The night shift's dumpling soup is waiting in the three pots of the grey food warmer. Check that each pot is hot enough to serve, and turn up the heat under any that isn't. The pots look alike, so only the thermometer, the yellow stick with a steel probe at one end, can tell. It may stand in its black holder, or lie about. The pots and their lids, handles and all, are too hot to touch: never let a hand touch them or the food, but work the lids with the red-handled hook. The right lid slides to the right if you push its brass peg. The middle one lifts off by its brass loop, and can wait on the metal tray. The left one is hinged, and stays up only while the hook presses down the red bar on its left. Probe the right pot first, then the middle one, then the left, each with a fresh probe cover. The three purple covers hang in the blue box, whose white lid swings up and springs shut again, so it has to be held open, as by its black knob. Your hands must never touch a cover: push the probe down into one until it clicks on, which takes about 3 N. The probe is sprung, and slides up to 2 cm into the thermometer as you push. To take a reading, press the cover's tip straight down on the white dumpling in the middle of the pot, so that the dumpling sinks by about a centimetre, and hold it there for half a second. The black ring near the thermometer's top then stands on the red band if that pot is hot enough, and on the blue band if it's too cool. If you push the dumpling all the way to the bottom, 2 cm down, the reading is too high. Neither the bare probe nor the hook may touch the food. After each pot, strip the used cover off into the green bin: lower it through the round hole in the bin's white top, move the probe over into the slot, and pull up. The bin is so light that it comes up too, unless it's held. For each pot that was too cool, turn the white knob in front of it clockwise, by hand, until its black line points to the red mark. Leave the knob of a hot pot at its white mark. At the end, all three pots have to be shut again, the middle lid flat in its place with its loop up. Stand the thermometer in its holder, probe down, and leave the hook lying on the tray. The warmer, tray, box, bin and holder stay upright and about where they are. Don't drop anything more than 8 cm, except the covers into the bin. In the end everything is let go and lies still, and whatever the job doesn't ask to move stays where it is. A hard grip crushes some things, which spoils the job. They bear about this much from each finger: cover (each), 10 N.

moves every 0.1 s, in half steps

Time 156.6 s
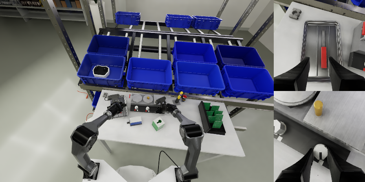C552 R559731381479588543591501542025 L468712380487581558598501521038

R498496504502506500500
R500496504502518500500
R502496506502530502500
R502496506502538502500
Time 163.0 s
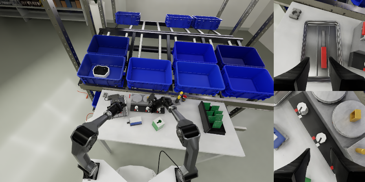C552 R539718378466590526559499581039 L468712380487581558598501521038

R478504524503508516500
R476504526505508516500
R476504526505508516500
R478498524505508516500
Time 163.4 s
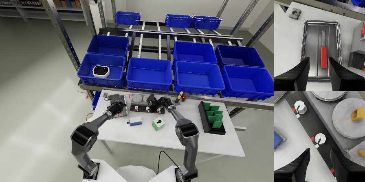C552 R539720379466590526559499581039 L468712380487581558598501521038

R478492522505508516500
R477488520505508514500
R479486520505508514500
R479486518505508516500
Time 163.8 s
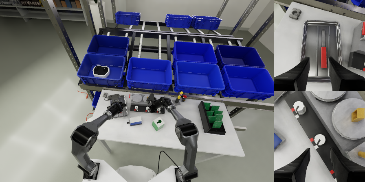C552 R539721379466590526559499581039 L468712380487581558598501521038

R481488517505508516500
R481490513503506514500
R487492509503504510500
R492494505500502506500
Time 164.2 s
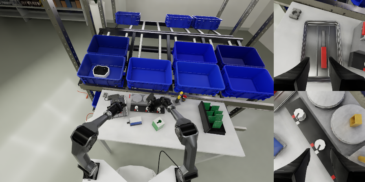C552 R537720381462588528561501579039 L468712380487581558598501521038

R496496502
hold
hold
hold
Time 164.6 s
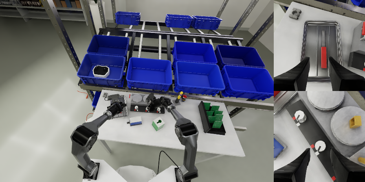C552 R536720381461587529561502579039 L468712380487581558598501521038

hold
R502510502
R500520502
R496534506
R494546506
R490548507
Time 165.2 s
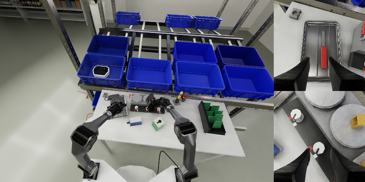C552 R536724383461587529562501579039 L468712380487581558598501521038

R484546507
R484532505
R486518503
R492508503
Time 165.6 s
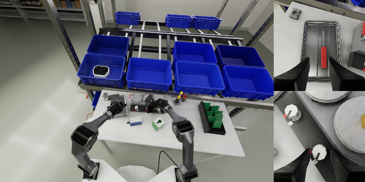C552 R534730384461588528562502579039 L468712380487581558598501521038

R494500500
R496496500
R496496500
R496496500502500500483
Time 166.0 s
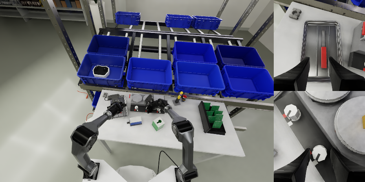C552 R534731384461588528562502579039 L468712380487581558598501521038

R498496500502500500483
R498496498502500500491
R500496500502500500495
R500498502502500500495
R502498502502502500495
R500498502502506500505
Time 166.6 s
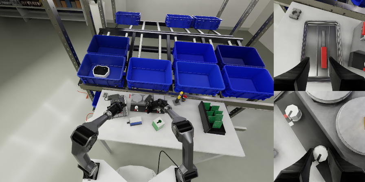C552 R533731384461587529562502579027 L468712380487581558598501521038

R500498502502508500500
R502498502500522500500
R504498504500536500500
R506496504500548500500
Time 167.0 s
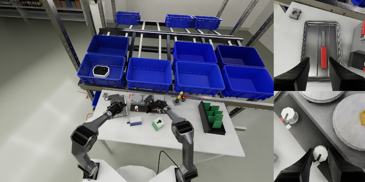C552 R533731384465587533571502570027 L468712380487581558598501521038

R504496504500550500500
R504496504502550500500
R504496504502548502500
R504496504502546502500
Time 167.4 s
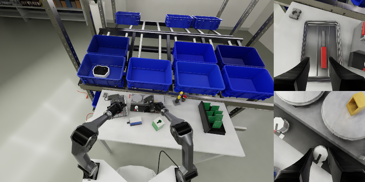C552 R534731384475587542587502549027 L468712380487581558598501521038

R504498504500544502500
R504498502500546500500
R504496502500546500500
R504498502500550500500
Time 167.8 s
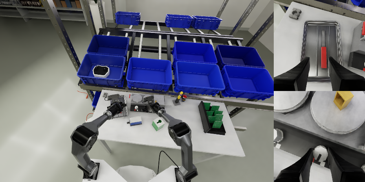C552 R534731384484587546596502529027 L468712380487581558598501521038

R506498502500550500500
R506498502500554500500
R506498502500554498500
R508496501500554498500
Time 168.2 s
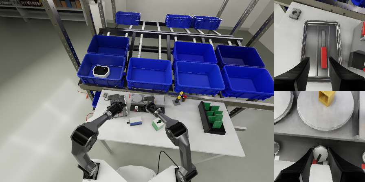C552 R534731384497587548600502503027 L468712380487581558598501521038

R508496499500554498500
R508496499502542498500
R508496501502530496500
R506496502502520496500
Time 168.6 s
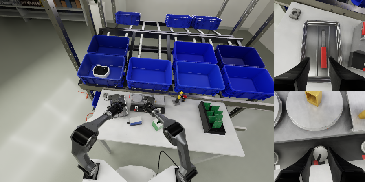C552 R534731384508588547598501482027 L468712380487581558598501521038

R506496502502516498500
R506496500502512498514
R506496502502510498513
R508496501502506494508
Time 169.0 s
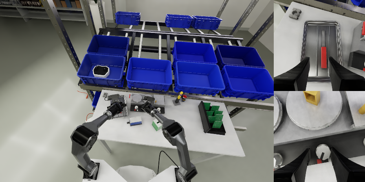C552 R533730384508588547597505475039 L468712380487581558598501521038

R514498503501500490500
R516498503501498492500
R512500503501498492500
R508494495
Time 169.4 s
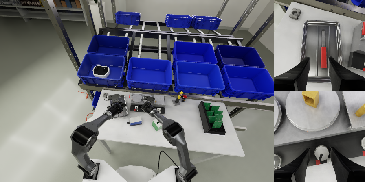C552 R534730384510587548597502475039 L468712380487581558598501521038

R503486486
R500462472
R495436460
R500414452
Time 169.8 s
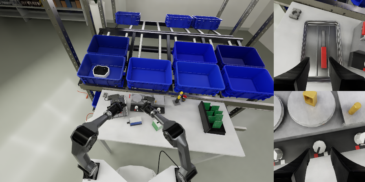C552 R534724380512587548597500475039 L468712380487581558598501521038

R504406448
R510434449
R513462457
R512486467
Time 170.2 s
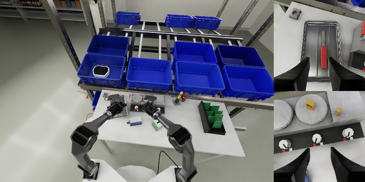C552 R534713374512586549597501476039 L468712380487581558598501521038

R510496473
R508496477
R506494479
R506494479
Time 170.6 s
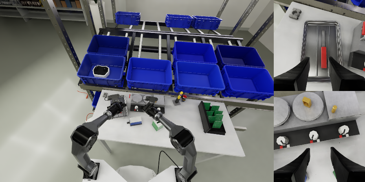C552 R536711371512587549597500476039 L468712380487581558598501521038

R506496479
R505498486
R501502490
R502504494
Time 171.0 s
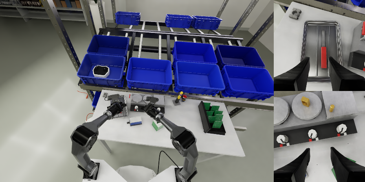C552 R537710369512587549597500475039 L468712380487581558598501521038

R502504494
R502504496
R502504496
R500504496
R500504496
hold
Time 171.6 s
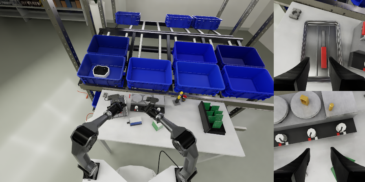C552 R537711368512587548597500475039 L468712380487581558598501521038

hold
hold
hold
hold
